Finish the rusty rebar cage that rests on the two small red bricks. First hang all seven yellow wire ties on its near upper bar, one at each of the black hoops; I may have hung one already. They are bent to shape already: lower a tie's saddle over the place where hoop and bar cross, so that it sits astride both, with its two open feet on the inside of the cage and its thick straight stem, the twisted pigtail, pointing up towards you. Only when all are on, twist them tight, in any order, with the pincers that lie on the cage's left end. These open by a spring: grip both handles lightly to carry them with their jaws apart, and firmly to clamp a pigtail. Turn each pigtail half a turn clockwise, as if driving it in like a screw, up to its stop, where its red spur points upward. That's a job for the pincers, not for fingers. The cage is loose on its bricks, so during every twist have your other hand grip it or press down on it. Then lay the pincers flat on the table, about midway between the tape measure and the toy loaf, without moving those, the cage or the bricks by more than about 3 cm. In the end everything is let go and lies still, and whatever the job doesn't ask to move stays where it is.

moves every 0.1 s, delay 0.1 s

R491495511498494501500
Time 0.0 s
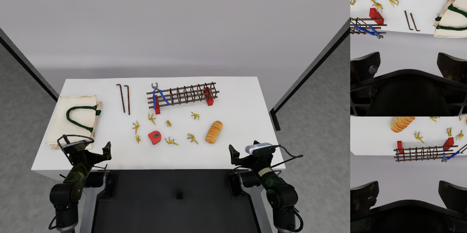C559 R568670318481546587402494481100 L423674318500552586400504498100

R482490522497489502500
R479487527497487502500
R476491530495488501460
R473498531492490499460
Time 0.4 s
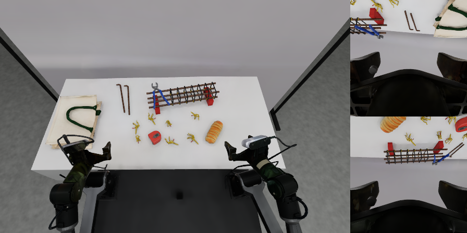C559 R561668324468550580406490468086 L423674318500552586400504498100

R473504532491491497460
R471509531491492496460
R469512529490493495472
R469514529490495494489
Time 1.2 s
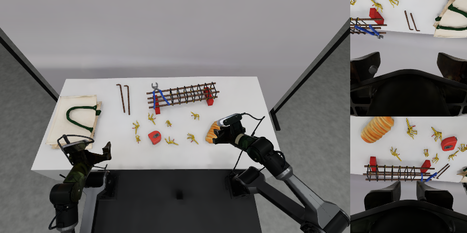C559 R547677338465570562410491458026 L423674318500552586400504498100

R479513521495497495500
R478514520496497495500
R475517521495497495500
R471522525494497494500
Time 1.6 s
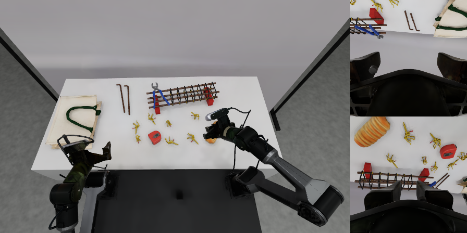C559 R538684344468579553411493456026 L423674318500552586400504498100

R479515520496498495500
R479516520497498496500
R476519521497498496500
R471524524496497495500
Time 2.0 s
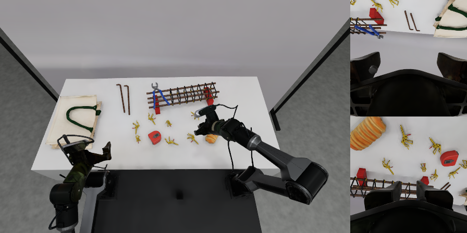C559 R532690349472584547411495455026 L423674318500552586400504498100

R478517518498498497500
R479518518499498497500
R477520520499498497500
R472525523498498496500
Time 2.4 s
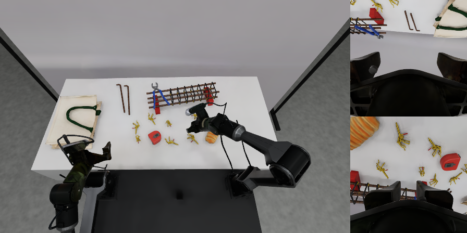C559 R524698355475587542412497453026 L423674318500552586400504498100

R479518518499498498500
R478519518499498498500
R476521519
R471526522499498498500
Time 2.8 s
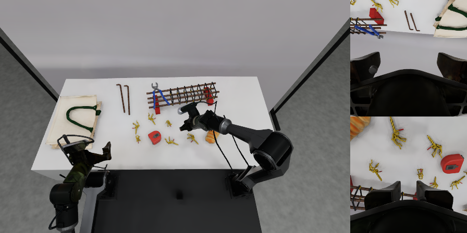C559 R517706360477589539412499452026 L423674318500552586400504498100

R479519517
R479520517
R476522519500498499500
R473525520
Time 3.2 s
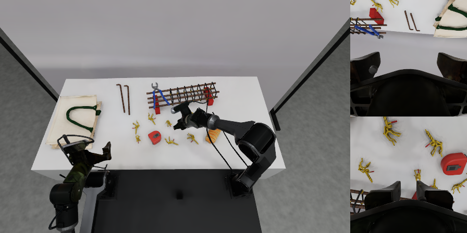C559 R512712364479590537412499452026 L423674318500552586400504498100

R479520516
R482517513
R484515513
R484514512
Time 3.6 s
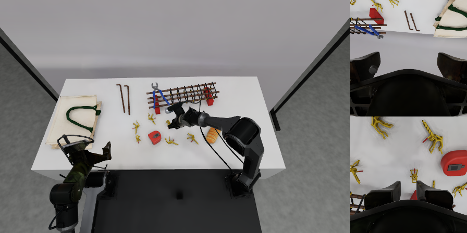C559 R505720369479591536413500451026 L423674318500552586400504498100

R486512511
R488510509
R490508508
R491507507501498501500
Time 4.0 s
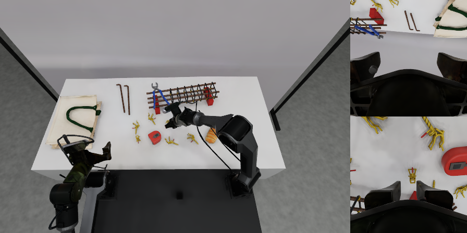C559 R502723371479591536413500451026 L423674318500552586400504498100

R491506507
R491506506
R491506506
R493505504
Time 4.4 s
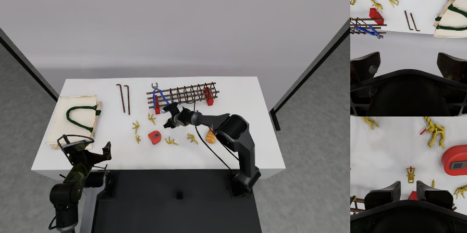C559 R500725372479591536413500450026 L423674318500552586400504498100

R495503503
R496501502
R496501502
R496501502
R496500502
R497500502
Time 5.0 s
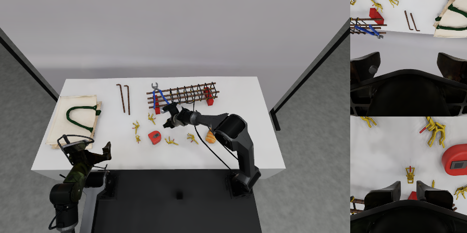C559 R499726373478591537413499450026 L423674318500552586400504498100

R498500501
hold
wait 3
R497514504
R493528507
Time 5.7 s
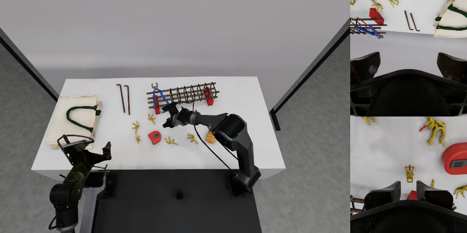C559 R498727374478590537414499450026 L423674318500552586400504498100

R494525506
R497520505
R497513505
R497509505 L502494513496500497500
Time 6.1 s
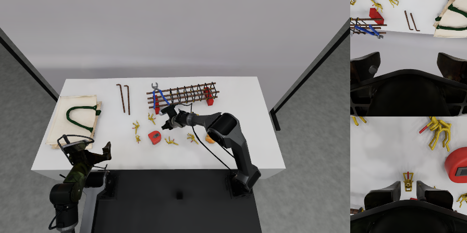C559 R496735375478591536414499449026 L423674318500552586400504498100

R499507503 L505487526492501494500
R500504502 L506481532492501492500
R500502502 L516480534494505492460
L525485533495509493460
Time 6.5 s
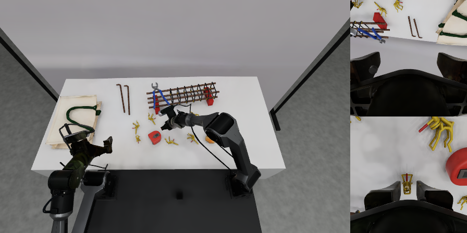C559 R496737375478590536414499449026 L425672326506561579401511499086

L529489530495511495460
R501499501500500499480 L536492526495513496460
R501499501500500499480 L540494524495513497470
R501500500500500499492 L541496523495512498486
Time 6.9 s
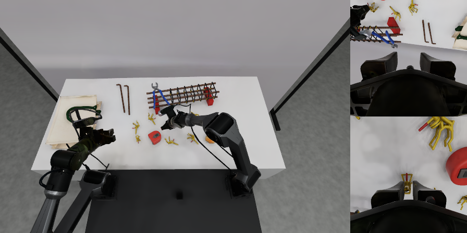C559 R495737376477590537414499449007 L435671333520568571402516513028

R503501499 L539498523495510499500
R502501499 L541499521495510500500
R502501499 L543500520494510500500
L532498514497506499500
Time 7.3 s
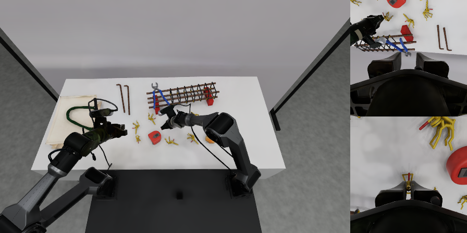C559 R495737376478590537414500449007 L447673340527574562404516523026

R502497498 L531499514498505499500
R502493497 L535500514497506500500
R503490496 L542502516496507500500
R502490497 L531499513498505500500
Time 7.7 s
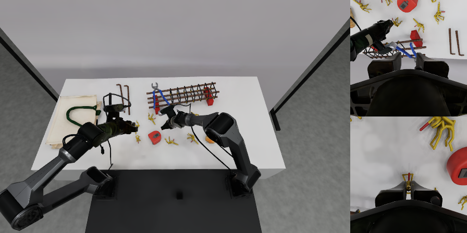C559 R496737375479591536414500449007 L457674344530578555405516528026

R502481495 L532500512499505500500
R502472493 L536502513498505500500
R503465491 L544503515498506500500
R501474493 L533501512499504499500
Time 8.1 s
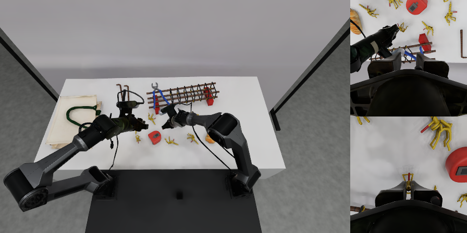C559 R498730374480591536414501449007 L467677347531581549407516533026

R512477501501502502500 L532501511500503499500
R523477508501504502500 L536502511500503499500
R530473513502506501500 L543504513499504500500
R524478513502506502500 L533501510500503499500
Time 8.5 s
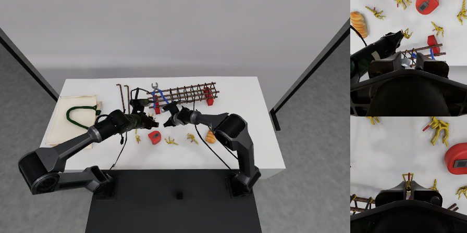C559 R502724376480590538412500452007 L477680350532583546408515536026

R525479514502506502500 L533502510500503499500
R528479516502506501500 L537503510500503498500
R534476519502507501500 L544505512500503498500
R525480514502505501500 L534502509501503498500
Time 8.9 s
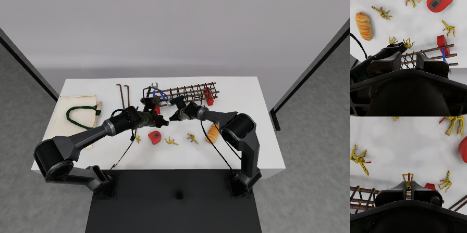C559 R511718381483590541409501458007 L488683353533584543409516539026

R525481516501505501500 L534502509501502498500
R527481518501505501500 L537503510501502498500
R532478523502507501500 L544505511501503497500
R523480519502505502500 L534503508501502497500
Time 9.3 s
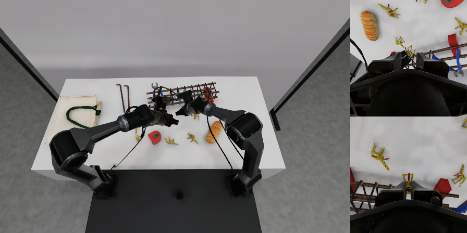C559 R520714386486590542407502464007 L498686356534585541410516541026

R523480520502505502500 L534502508501502497500
R526481522502505501500 L537503509502502497500
R531480526502506501500 L544504510502502496500
R524483520502505501500 L534503507502502497500
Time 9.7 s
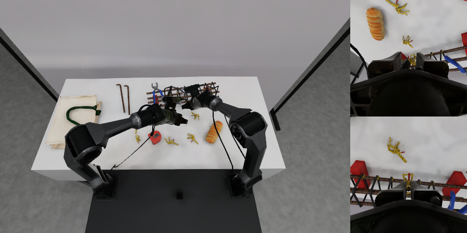C559 R528710393489589543405503469007 L508689358536584541411517543026

R525484520501504501500 L534503507501502496500
R527486520501504501500 L538503508502502496500
R533485524501505501500 L544505509502502495500
R525490518500504501500 L535503506501501496500
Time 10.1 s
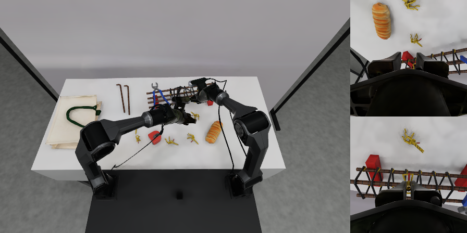C559 R537705400491589545403503474007 L519692361538583540412519544026

R527491517500504501500 L521499503501501497500
R530491517499504501500 L510496502
R536489520500504501500 L506494501
R527491516500503501500 L506495501
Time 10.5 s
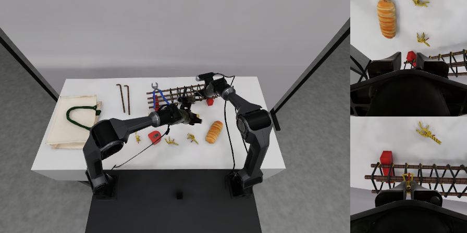C559 R547703406493589544402503479007 L522693361539583540413520545026

R527492515500503501500 L506495501
R529492515 L506495501
R532492516499502501500 L505496501
R529493514 L503497501
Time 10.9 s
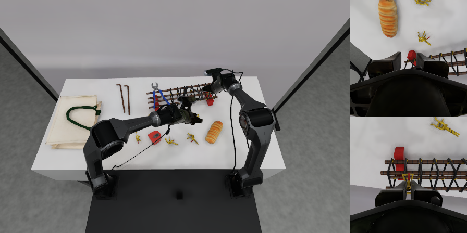C559 R556700411495590544402503482007 L524692362540582541413520545026

R521500512498501501500 L501499500
R514506510497499501500 L501500500
R510509509496498501500
R508509508497498501500
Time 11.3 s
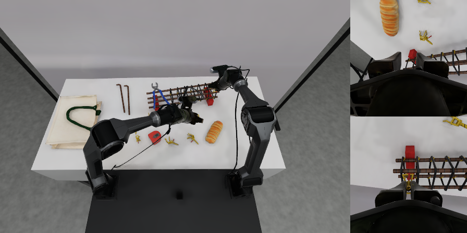C559 R562702414495591540402502482007 L524692362541582541413521545026

R507506507498498501500
R506504506499498502500
R506503506499499502500
R506503506499499502500
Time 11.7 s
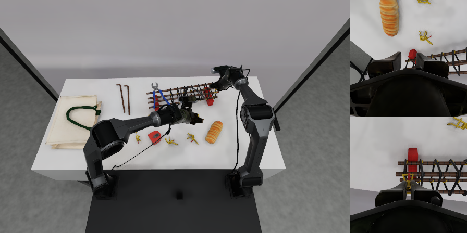C559 R564704416494593537402502480007 L524692362541582541413521545026

R505504506498499501500
R504502505
R502500503
R501498502
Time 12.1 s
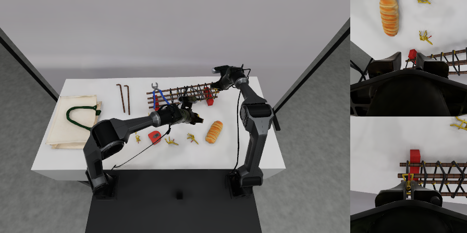C559 R565706417494594535402501479007 L524692362541582541413521545026

R501497502
R501497503
R500497503
R500498502
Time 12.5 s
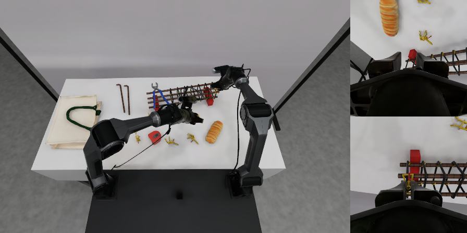C559 R566706417493593535402501479007 L524692362541582541413521545026

hold
hold
hold
hold
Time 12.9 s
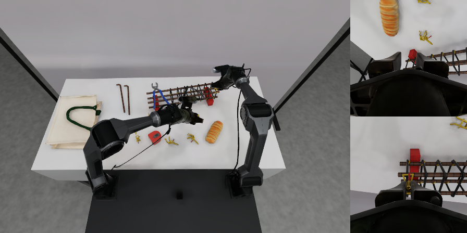C559 R566706417493593535402500479007 L524692362541582541413521545026

R502501501500501502500 L485497505501499501500
R503502501499501504500 L471494509501498502500
R504503501499502505500 L459493512501498504500
R503502501499501504500 L467493511501499503500
R501504500 L466494509501498503500
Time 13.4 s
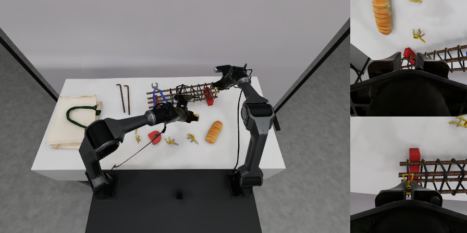C559 R567706418489593535402496481007 L516690365538582543412518544026

R499505500 L462495508500498503500
R499507499 L455494509500497504500
R499506499 L466495508499498503500
R499507500 L465495507499497503500
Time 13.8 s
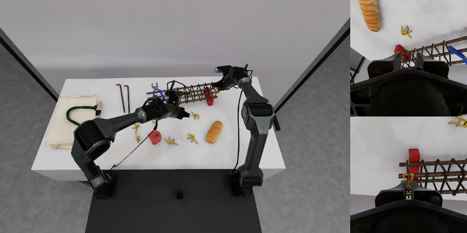C559 R567707418488593534402495481007 L505687368536582545411515542026

R500509500 L461496507499497503500
R500510501 L455495507499496504500
R499509500 L465497505499497503500
R499508500 L465497505499497503500
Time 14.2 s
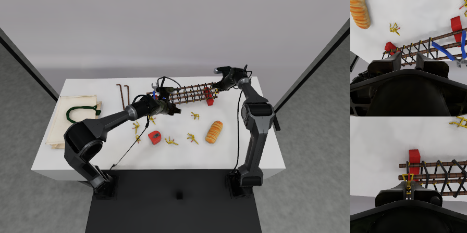C559 R567709418488593534402495481007 L495685372532582547409513540026

R500507501 L462496506500496502500
R499508501 L455495508500496503500
R499507501 L466497505499496502500
R499507500 L466496504499496502500
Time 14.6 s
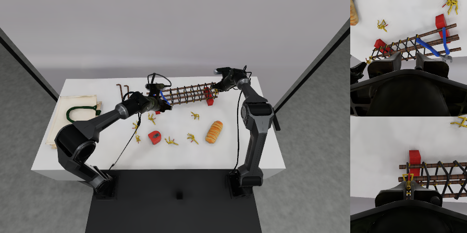C559 R567711418488593534402495481007 L484683375529582550407511536026

R499507500 L463496504499496502500
R499508501 L456495506500495503500
R499507500 L466497504499496502500
R499506500 L466497504499496502500
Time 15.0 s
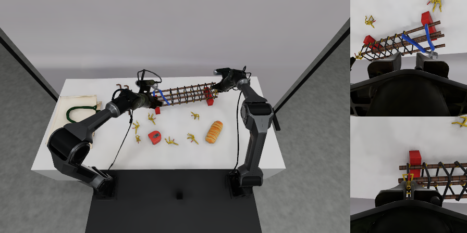C559 R567712418488593534402495481007 L473680378525581553406509532026

R499506500 L463497504499495502500
R499507501 L457495506500494502500
R499506501 L467497502499496502500
R499506500 L467497502499496502500
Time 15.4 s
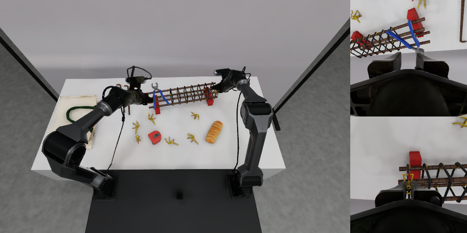C559 R567714418488593534402495481007 L462678381521581555404507527026

R499505500 L464497503499495502500
R499506500 L458495506500494502500
R499505501 L468497503500496502500
R499504501 L469496503500496502500
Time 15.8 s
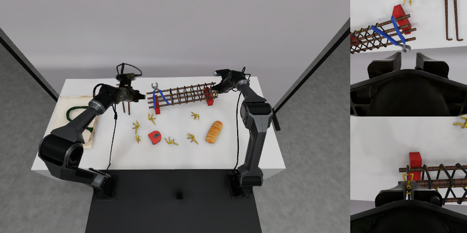C559 R567714418488593534402495481007 L451677384516580557402504521026

R499503501 L466494504500495502500
R499502501 L459492506500494502500
R499502501 L469493504500495501500
R499502501501500500519 L470491505501496501500
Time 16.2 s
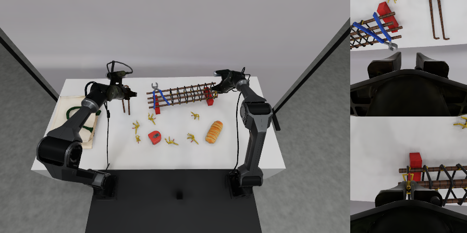C559 R567715418488593534402495481007 L440676387510580559401501516026

R499501501501500500519 L467490506501496501500
R499501500500500500511 L460488508502495501500
R499501498 L471491505501496501500
R499501498 L485495501
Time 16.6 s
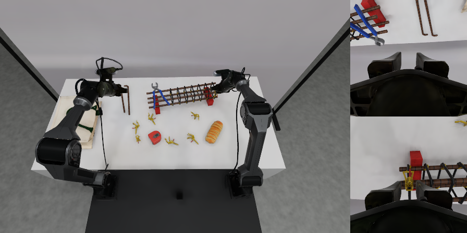C559 R567715419488593535402495481025 L430673390506579561401499511026

R499501498 L497499498
R500491494 L499500497
R502480490 L499501497
R503471487 L499501497
